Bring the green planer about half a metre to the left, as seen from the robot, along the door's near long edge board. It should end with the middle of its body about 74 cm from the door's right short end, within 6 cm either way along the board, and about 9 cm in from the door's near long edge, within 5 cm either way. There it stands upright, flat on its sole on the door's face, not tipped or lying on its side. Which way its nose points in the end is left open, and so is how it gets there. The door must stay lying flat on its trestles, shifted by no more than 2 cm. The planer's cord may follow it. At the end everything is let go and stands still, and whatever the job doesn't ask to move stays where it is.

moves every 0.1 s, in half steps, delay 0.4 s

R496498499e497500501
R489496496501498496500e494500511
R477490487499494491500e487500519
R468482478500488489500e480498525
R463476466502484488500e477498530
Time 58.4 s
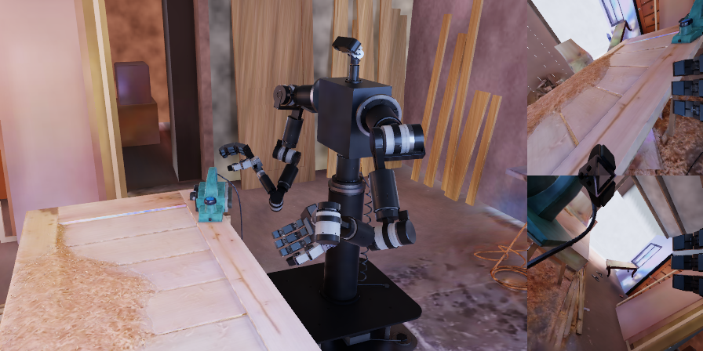C521 R457696801412536470532501405114e540694827 L519697580414538467465503594114e590679572

R463470455503482484500e471496532
R469464444506478483500e466494537
R479458435512472483500e464492542
R491454429516468485500e465488545
R506450430520468486500e465486545
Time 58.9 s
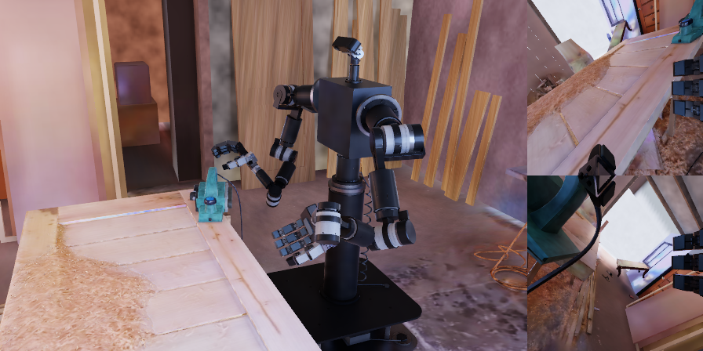C521 R449691793420547461542496409114e535694832 L519697580414538467465503594114e590679572

R520448431525468490500e466486543
R534448434525466494500e466484543
R543452445527468497500e471482540
R548454455526472499500e474482537
R546462466523476500500e478484531
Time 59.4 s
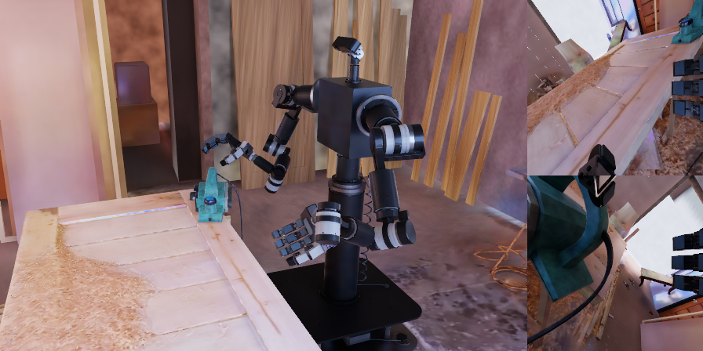C521 R448679774441565451565502424114e526691841 L519697580414538467465503594114e590679572

R541468474520480503500e482486527
R534476482516484503500e486488522
R520486492510490501500e493492514
R506496500e499496508
R501502504
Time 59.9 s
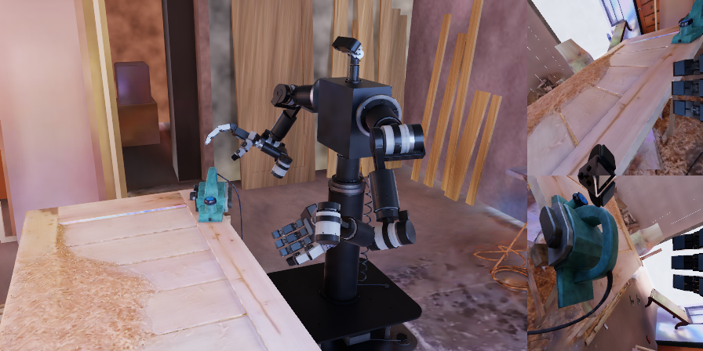C521 R460667762454576454582516445114e520688849 L519697580414538467465503594114e590679572

R499502504
hold
hold
R501502503
hold
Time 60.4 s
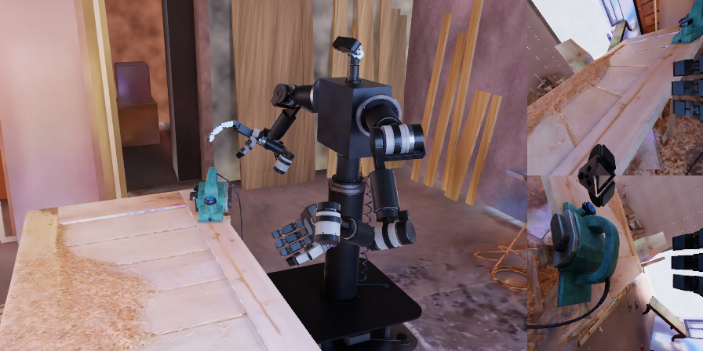C521 R462665760456578455585518450114e517686852 L519697580414538467465503594114e590679572

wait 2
R492504493503496497500
R485508484506490494500
R481508481508488494500
R481506481510488495500
R483506483508490494500
R483508483508490494500
R483512483508490494500
R483512483508490494500
R481512483508488494500
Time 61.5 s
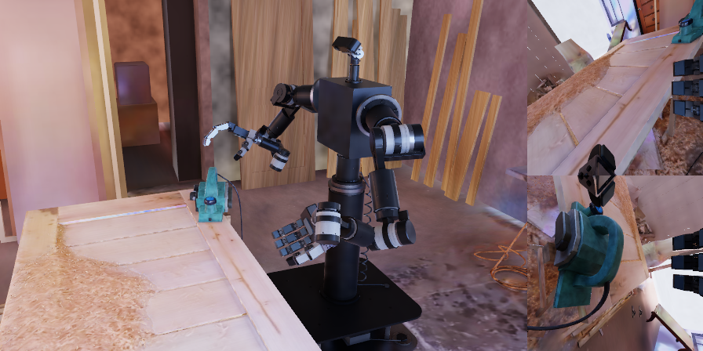C521 R458667755465584457590517460114e513683855 L519697580414538467465503594114e590679572

R485510484508490494500
R484512486508490494500
R485514484506490494500
R485516484508490494500e494492506
R485516484508490494500
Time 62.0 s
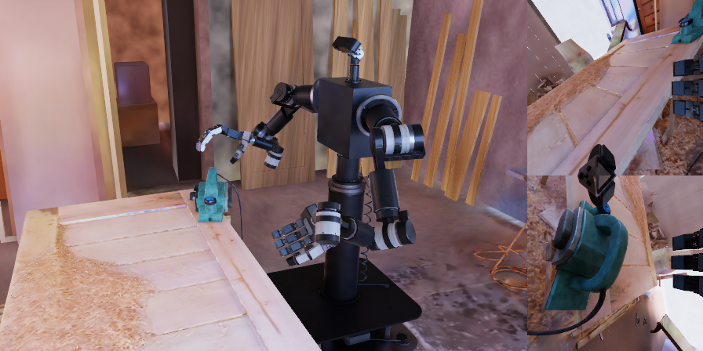C521 R453671751474588461594515470114e509681857 L519697580414538467465503594114e590679572

R488514487508490494500
R487518489508490494500
R485520488508490496500
R487522489508490494500
R487520489506490494500
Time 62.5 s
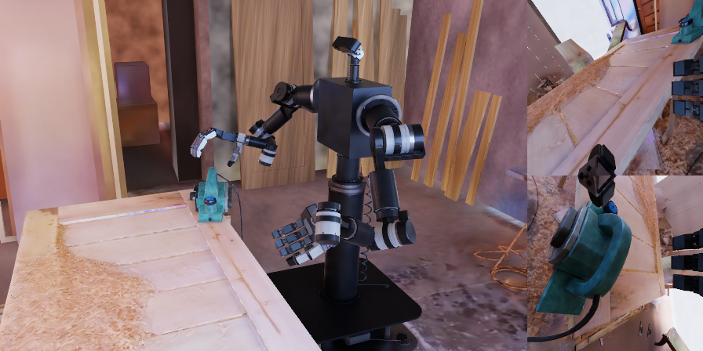C521 R450674747482592465597512480114e506678858 L519697580414538467465503594114e590679572

R489518490506492496500
R490520492508492496500
R492524493508490494500
R489526494508490494500
R492526493506492496500
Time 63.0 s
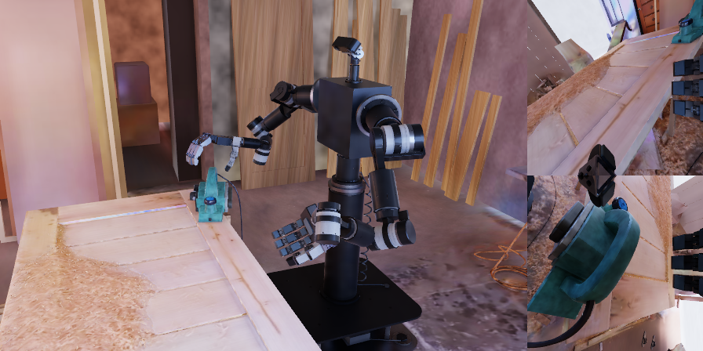C521 R447679744489595470599508489114e502675860 L519697580414538467465503594114e590679572

R491522495506492496500
R493522495508492496481
R497526497508492496481
R496528499506490494505
R494528498506490494500
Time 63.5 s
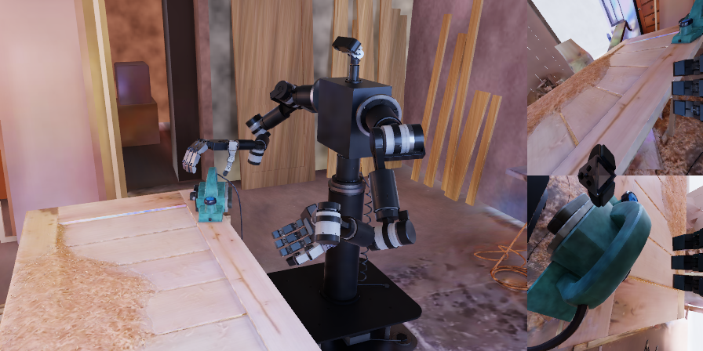C521 R445686742495597476600504498114e500673862 L519697580414538467465503594114e590679572

R496524499508492496500
R495522496503496499476
R493524495500500500476
R494520498502500501474
R492512497500500500469
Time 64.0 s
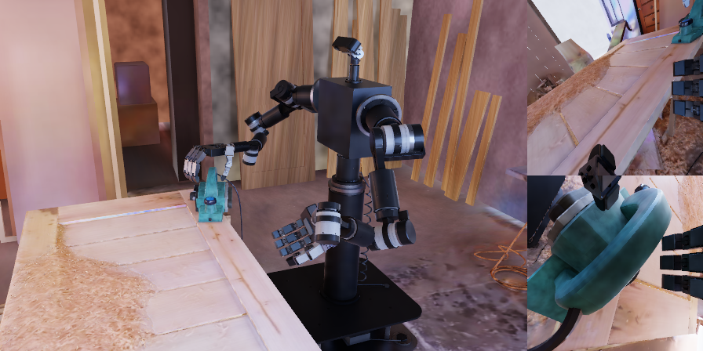C521 R443693741502598482600500507082e498671863 L519697580414538467465503594114e590679572

R496506494500500500487
R498500493500500500482
R500498489500498500492
R500496487500496500487
R500492487500494500493
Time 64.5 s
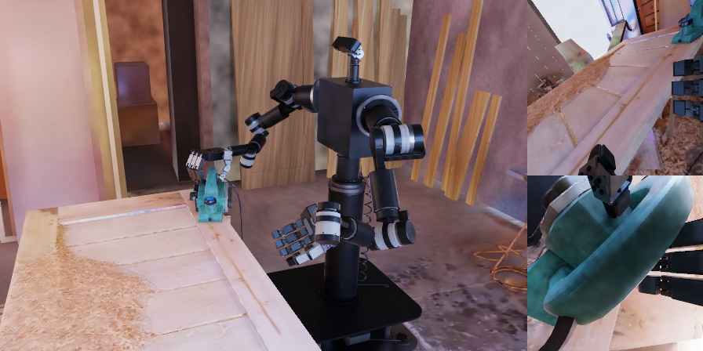C521 R441697741502598482600500506020e498672862 L519697580414538467465503594114e590679572

R500490489500494500491
R500486494496496501500
R501482496494498500500
R501480492494500500500
R501478485492500499500
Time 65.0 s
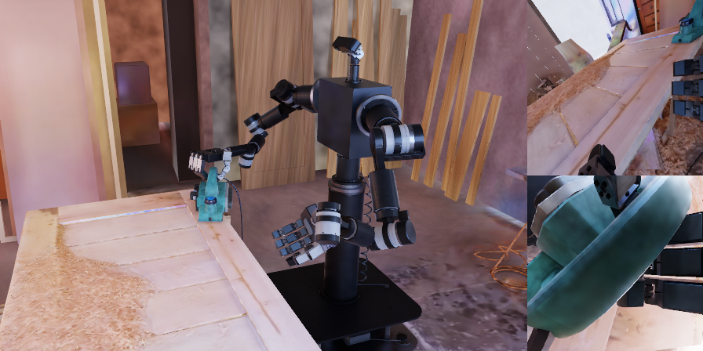C521 R441696738502599483600499510000e497672861 L519697580414538467465503594114e590679572

R502472484492500499500
R502470484492500497500
R500476487494500498500
R500476489
R500470489
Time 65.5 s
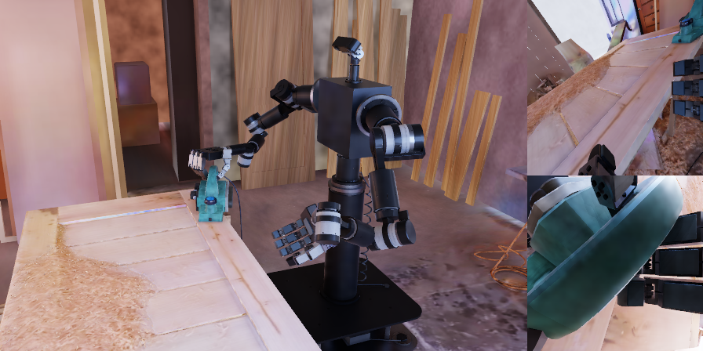C521 R442693736502598480599500511000e496672860 L519697580414538467465503594114e590679572

R502466488
R503468486496498499500
R500468487
R501474490
R502486494
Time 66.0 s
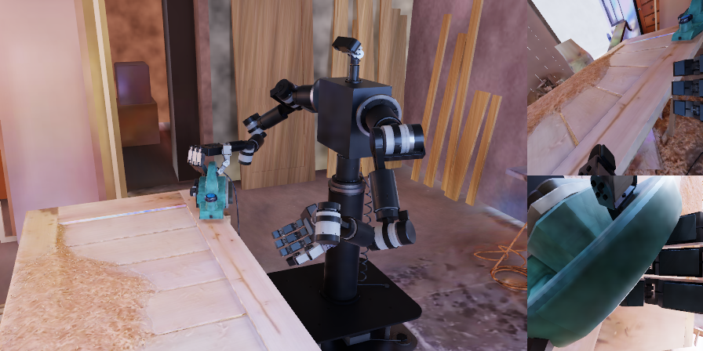C521 R442686733503598479599500511000e494673858 L519697580414538467465503594114e590679572

R501494496
R501496498
R501494498
R501494498
R501494498
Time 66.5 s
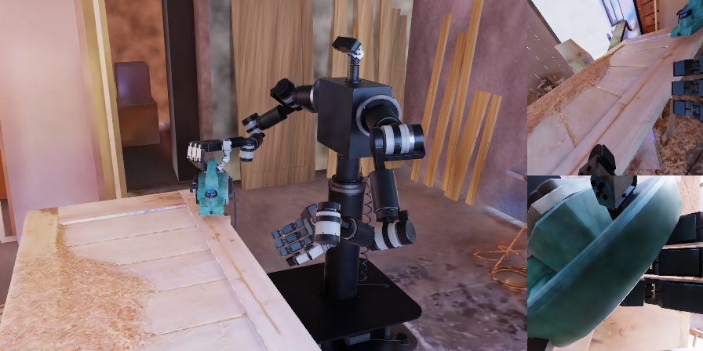C521 R442683732503598478599500512000e493672856 L519697580414538467465503594114e590679572

R501494496
R501494498
R501494498
R501494498
R499494497
R501494496
R501494498
R501494498
R501494496
R498494493e499502496
R490492481494500500500e497508484
R480490467489502500500e494514468
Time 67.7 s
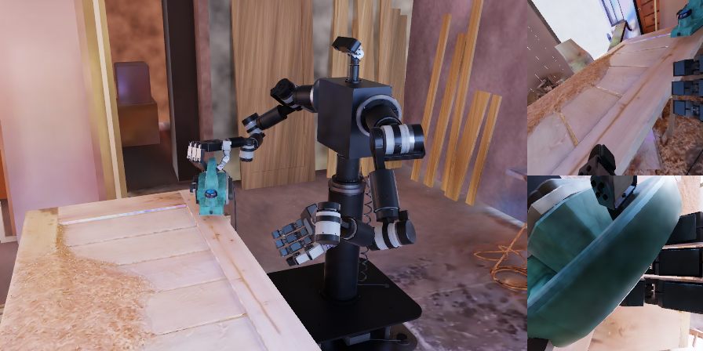C521 R442683732503598478599500512000e493673855 L519697580414538467465503594114e590679572

R473486450487502502500e492520450
R470484434487502502500e491524435
R471482420485502501500e490526420
R470482404483502500500e491526406
R500500500500500500500
R500500500500500500500
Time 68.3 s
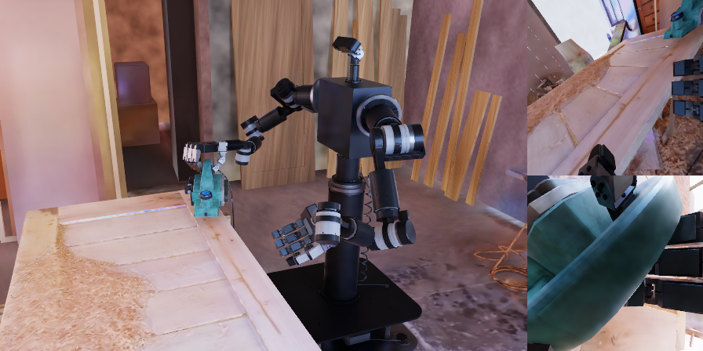C521 R436682723502596471599501510000e492675850 L519697580414538467465503594114e590679572

R497470501491502501500
R503490514
R508504520
R506504519
R506502519
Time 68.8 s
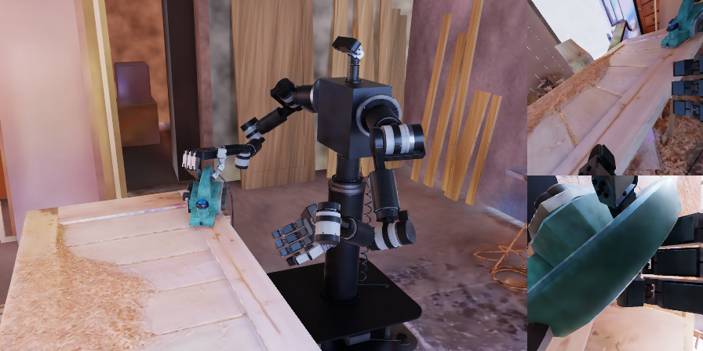C521 R437687724503597475599500511000e493677848 L519697580414538467465503594114e590679572

R506502519
R506502519
R506504519
R508504520
R507504522
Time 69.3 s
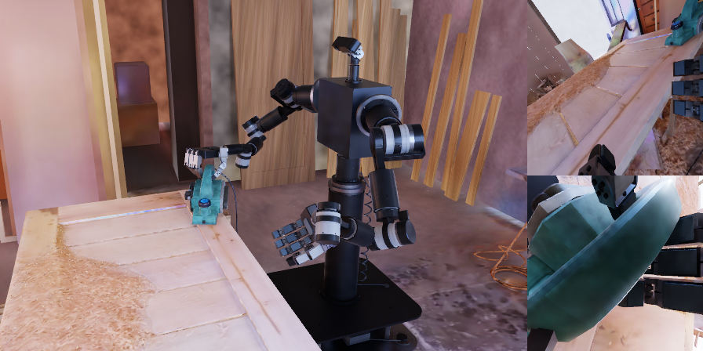C521 R439690730503597476599499510000e495675854 L519697580414538467465503594114e590679572

R505502521
R505504521
R502500511e502492511
R499496502
R499494497
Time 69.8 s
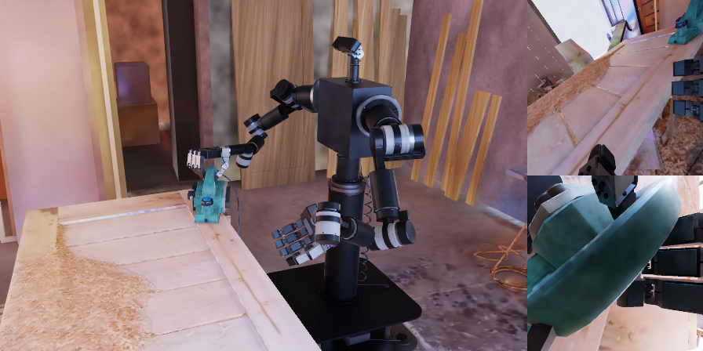C521 R441692735503597475599499510000e496673859 L519697580414538467465503594114e590679572

R501494498
R500494500
R498496499
R499496497
R501494498
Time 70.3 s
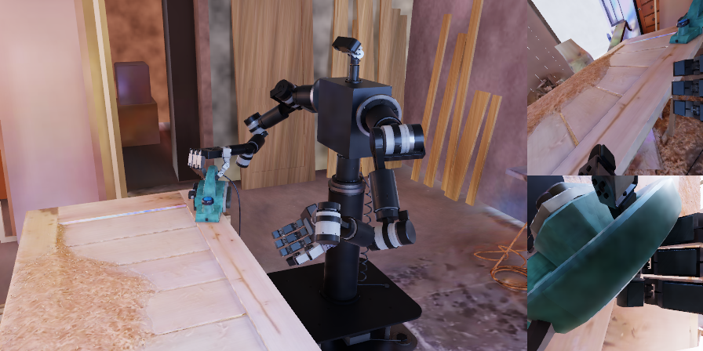C521 R441693737503597476599499510000e497672861 L519697580414538467465503594114e590679572

R501494498
R500488494
R499480491
R501474485
R502470482
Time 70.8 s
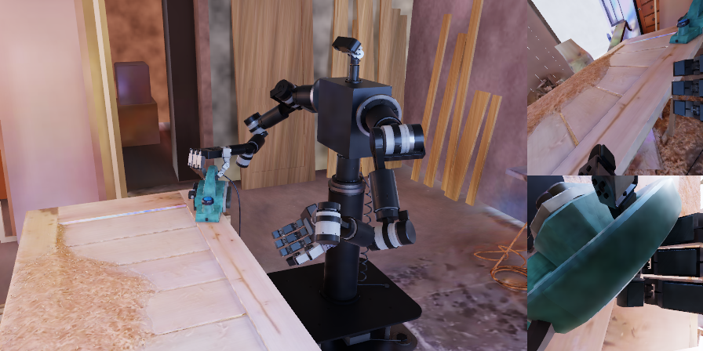C521 R441693737503597476599499510000e497672861 L519697580414538467465503594114e590679572

R502474484
R501476485
R502474484
R502470482
R503470480
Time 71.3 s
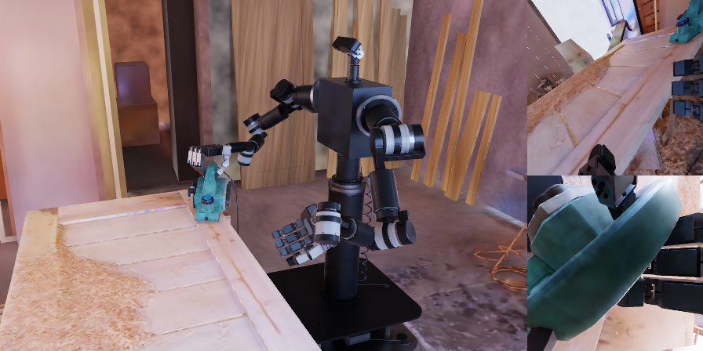C521 R441688734503597476599500510000e495673858 L519697580414538467465503594114e590679572

R501478485
R501488492
R501494496
R501494498
R501494498
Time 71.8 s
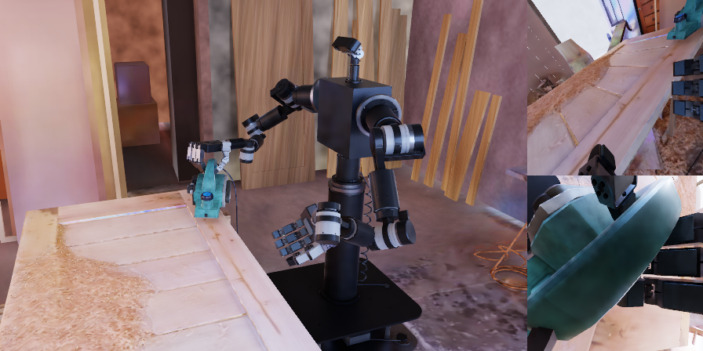C521 R441683731503597476599500510000e494674855 L519697580414538467465503594114e590679572

R501494498
R501494498
R501494498
R501494498
R501494498
R501494498
R501494498
R501494496
R501494496
R498492493e498500495
R491492484496500501500e497506484
R482490468491502501500e496514469
R475486451487502502500e492520450
R473484433487502502500e491522437
R472484418487502502500e490524420
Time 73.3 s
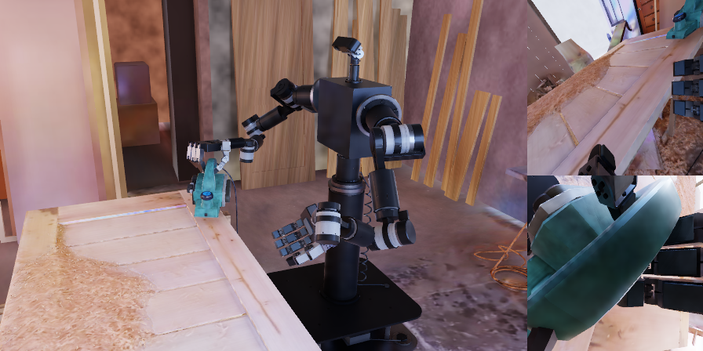C521 R440683729503597476599500510000e493675851 L519697580414538467465503594114e590679572

R475482404483500500500e492522408
R481482393485498501500e495518401
R489484381487496502500e497512390
R501484367487492502500e498504380
R514486359491490501500e503496374
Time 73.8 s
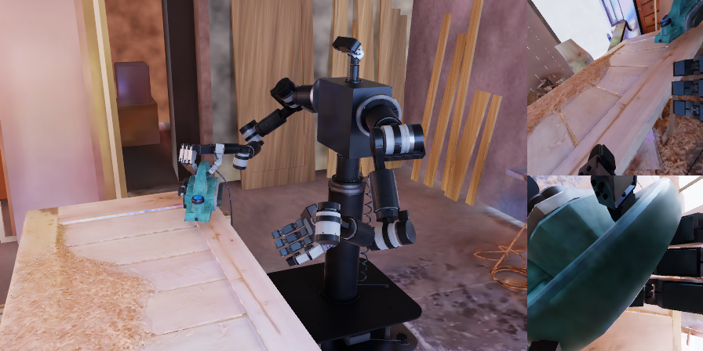C521 R432681711501594465600502508000e491679834 L519697580414538467465503594114e590679572

R530488351496490501500e508488371
R544488348497488501500e514478371
R559490353498484499500e520470380
R571492355502482501500e525464383
R579494367504482501500e530460392
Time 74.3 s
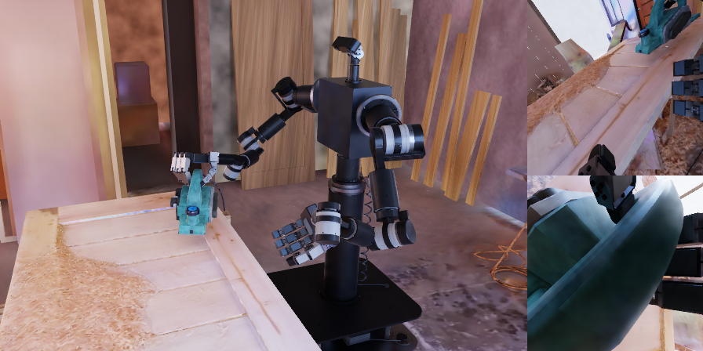C521 R433680677502591459599504513000e492680804 L519697580414538467465503594114e590679572

R585496380506484500500e533456401
R589498394508484501500e535454413
R586498408508484501500e536456424
R580500425508486503500e536458436
R571502438508488501500e531462448
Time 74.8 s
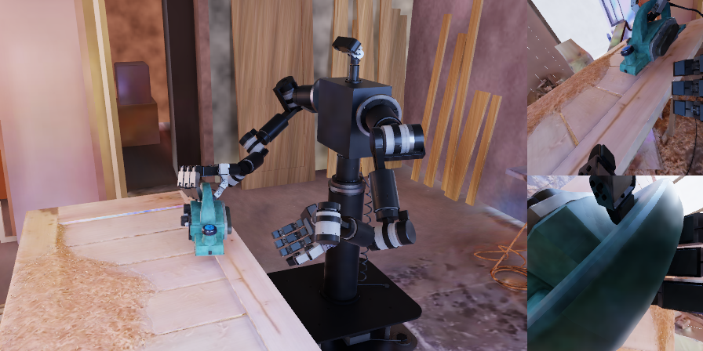C521 R451682642508593464596503528000e498671775 L519697580414538467465503594114e590679572

R559500453506490500500e527468459
R546496467504494501500e521478471
R528494480e512486483
R512492490e505494493
R504490495
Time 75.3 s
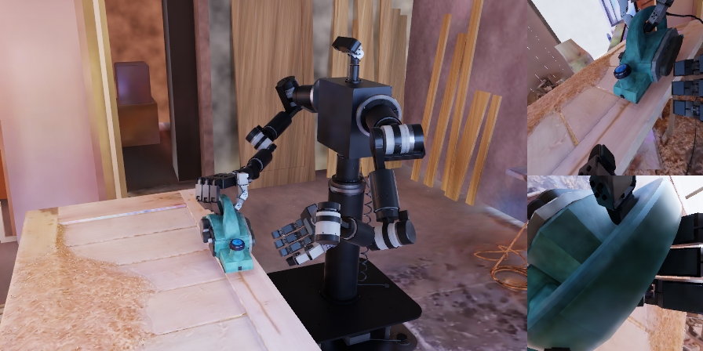C521 R469685624511596474592500539000e506662760 L519697580414538467465503594114e590679572

R501490496
R503490497
R503490497
R503490497
R503492497
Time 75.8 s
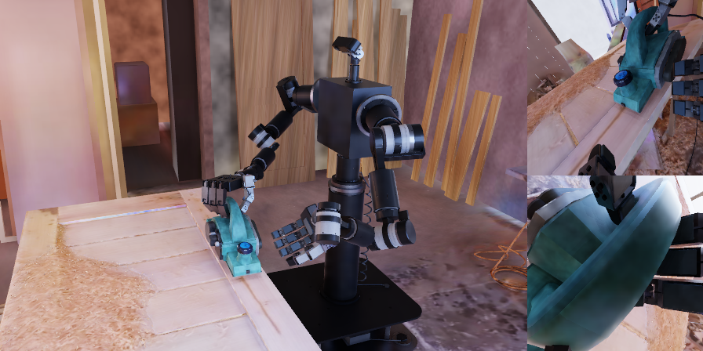C521 R472685622510597476592500540000e508660756 L519697580414538467465503594114e590679572

R501492496
R501492496
R503490497
R503490497
R503490497
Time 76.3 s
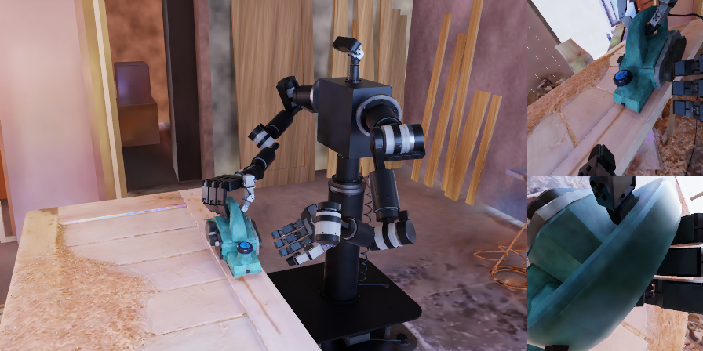C521 R472685622510597476592500540000e508660756 L519697580414538467465503594114e590679572

R501492496
R503492497
R503490497
R503490497
R501492498
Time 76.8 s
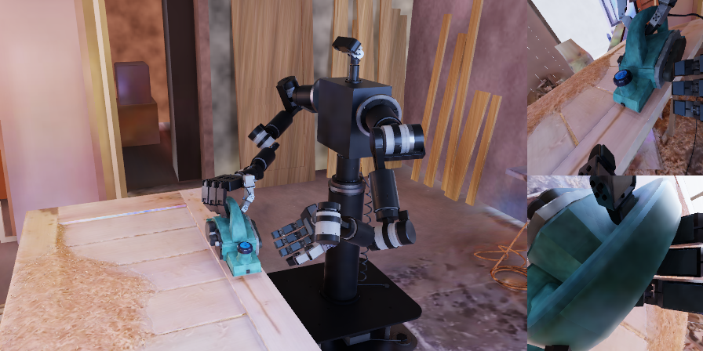C521 R472685622510597476592500540000e508660756 L519697580414538467465503594114e590679572

R505500493497498497500
R508506488496496494500
R508512488495498496500
R505514491
R505506493
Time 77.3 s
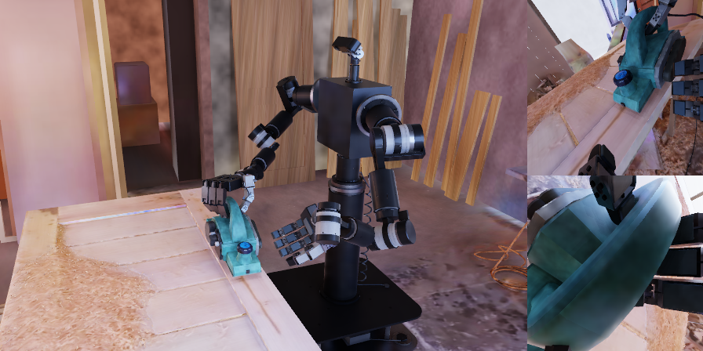C521 R473686622511596476592500540000e509659756 L519697580414538467465503594114e590679572

R504502495
R503506497
R502510501
R501508503
R501506503
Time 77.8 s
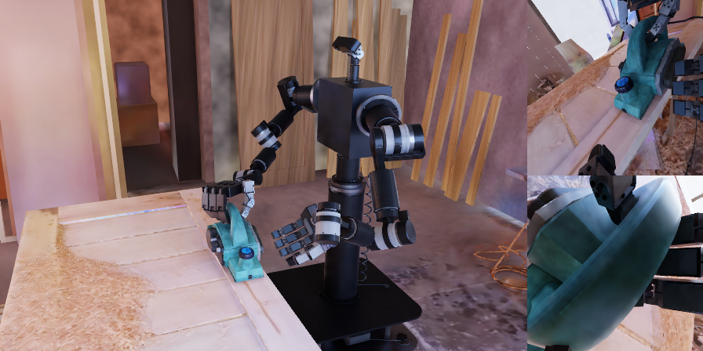C521 R473690620513596474591499540000e510657754 L519697580414538467465503594114e590679572

R501506503
R502504501
R502502501
R502502501498498499514
R502500501498498499507
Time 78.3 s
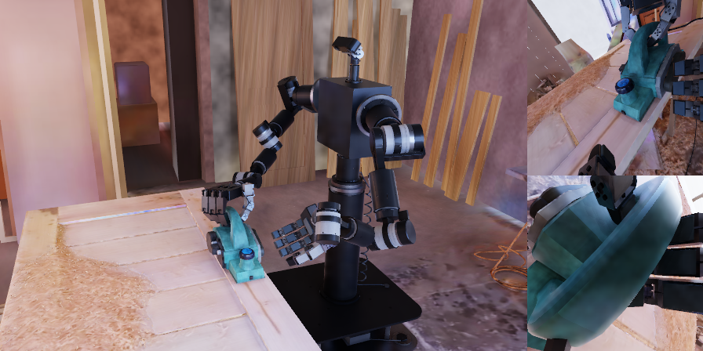C521 R472694622513596474592499540000e511657753 L519697580414538467465503594114e590679572

R501500503499500502522
R501500503500500500524
R502498505498500499540
R503498510500500500539
R504494512501500498540e505528523
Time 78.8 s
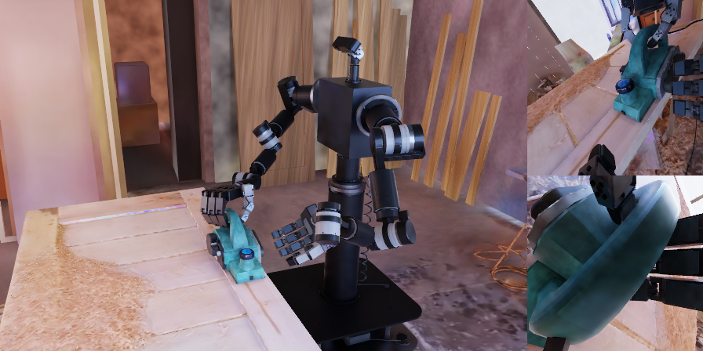C521 R473694622513595473591500541023e511658754 L519697580414538467465503594114e590679572

R505488515499500497540e510532525
R498482516501502503529
R499482515502502501510
R507478511
R507478509
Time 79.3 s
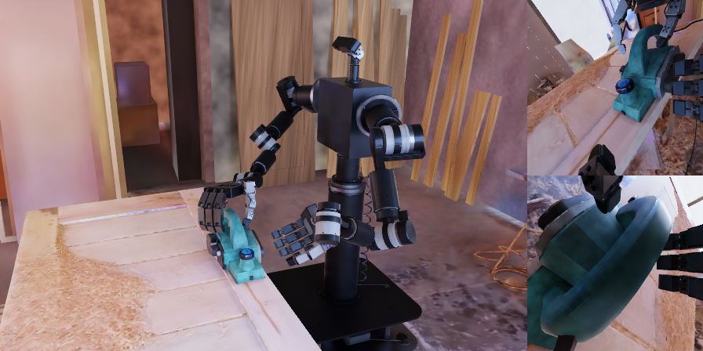C521 R475690624513595471591500541110e510663758 L519697580414538467465503594114e590679572

R502490505
hold
hold
hold
hold
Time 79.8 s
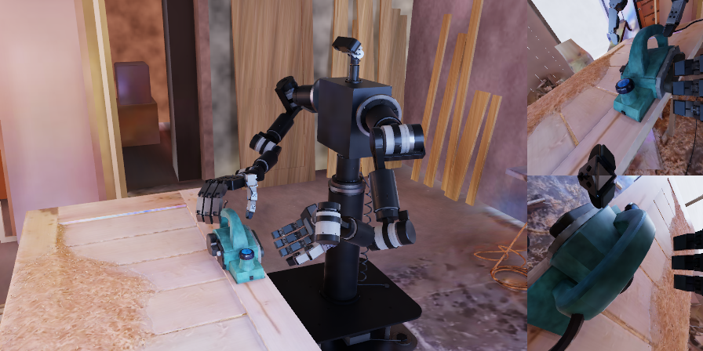C521 R476685626513595471591500541114e511667762 L519697580414538467465503594114e590679572

R506496500500498500500e499502502
R519486500498494499500e499508508
R532474505499490497500e501514515
R538464513499488497500e503520520
R534456525500490500500e505526527
R521452537501494503500e506528530
R510450548e506528532
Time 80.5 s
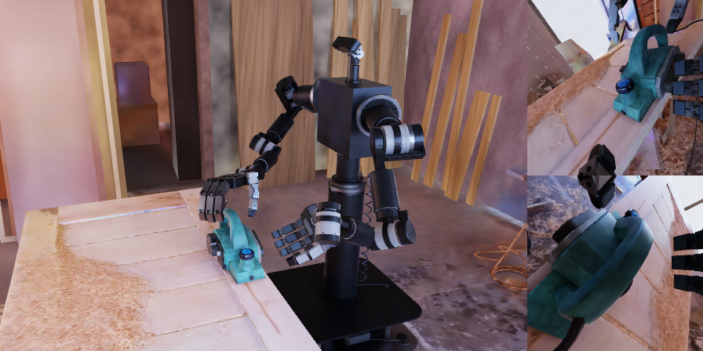C521 R480682626516595471589499545114e512669764 L519697580414538467465503594114e590679572

R494452559502502501500e504528536
R478458567503508503500e505526534
R472462566503510503500e506524532
R467472563503512503500e505520527
R473478552502512501500e505514523
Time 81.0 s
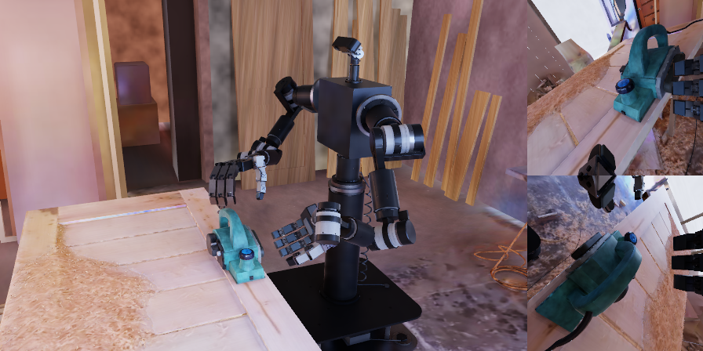C521 R485668637518594472587499550114e513675771 L519697580414538467465503594114e590679572

R482488532502508501500e502508513
R492498512e501504504
hold
hold
hold
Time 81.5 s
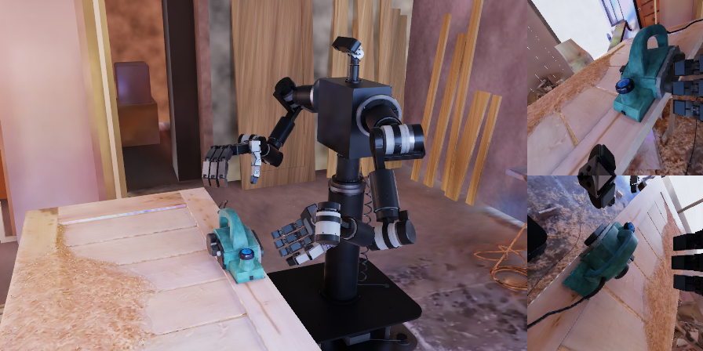C521 R478660651514595472591499541114e514679777 L519697580414538467465503594114e590679572

hold
hold
hold
hold
hold
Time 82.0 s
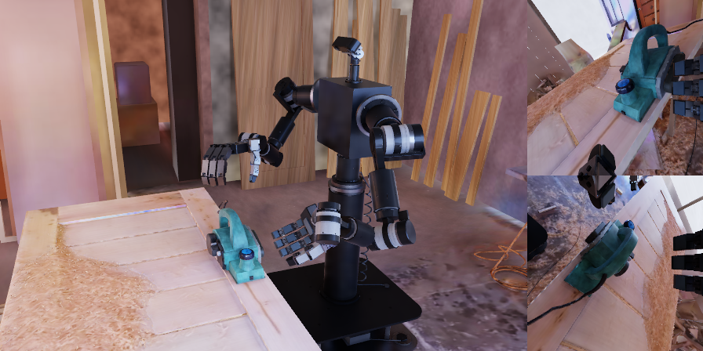C521 R478660651513595472591499541114e514680777 L519697580414538467465503594114e590679572

hold
hold
hold
hold
hold
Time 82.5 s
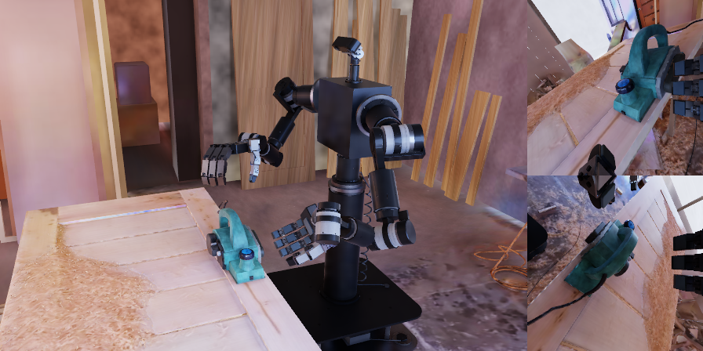C521 R478660651513595472591499541114e514680777 L519697580414538467465503594114e590679572

hold
hold
hold
hold
hold
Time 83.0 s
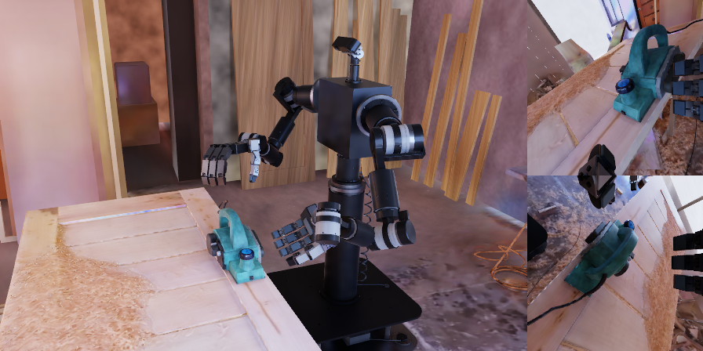C521 R478660651513595472591499541114e514680777 L519697580414538467465503594114e590679572

done
